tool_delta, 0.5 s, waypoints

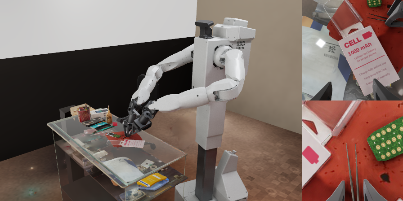R -163 844 1623, -27 91 -32, -59 11 80, 22. L -96 744 1484, -50 83 24, 52 6 85, 49. Base. Camera 860, 0 34 94, 100 0 0

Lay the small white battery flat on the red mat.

R503501457500503501534 L500500500500500500501 B500500501
